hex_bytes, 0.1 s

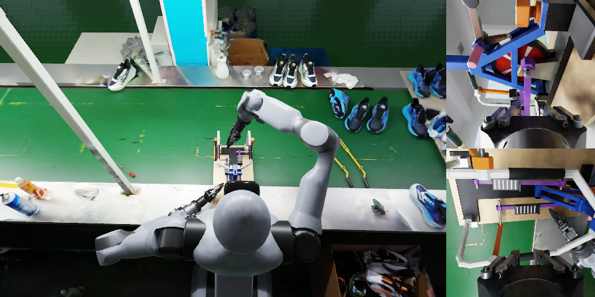R 14 1071 709, -41 89 -21, 4 -21 -98, 23. L -17 1266 573, 75 3 66, 1 100 -6, 24. Camera 1330, -1 84 54, 100 1 0

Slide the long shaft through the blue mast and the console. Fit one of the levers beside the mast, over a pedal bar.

800800800800800800BC87FD7F17F88067F87F9BAD
